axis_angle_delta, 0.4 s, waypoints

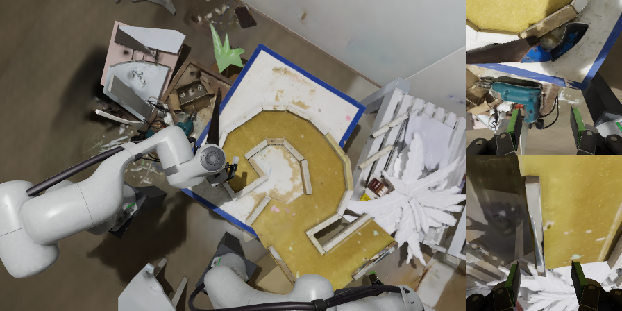R 322 -871 155, 36 -3 -93, 39 92 11, 63. L 367 39 314, -6 17 -98, -95 -32 0, 62. Camera 377 -93 1359, 7 4 -100, 53 -85 0

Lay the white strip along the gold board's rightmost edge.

right position: 0.2 -0.2 0.0; rotation: -0.89 -0.40 -0.24 0.1; gripper: 6.2
left position: 0.0 0.0 0.0; rotation: 0.99 -0.13 -0.09 0.1; gripper: 6.2
